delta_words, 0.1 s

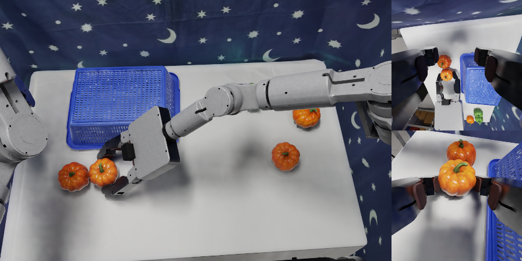R -259 989 296, -69 71 -15, -21 0 98, 79. L -446 822 385, 6 99 -13, 7 12 99, 101. Camera 1018, 0 92 40, 100 0 0

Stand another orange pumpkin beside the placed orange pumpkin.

R up 1 open 22 L right 1 down 2 tipaway 0 open 1
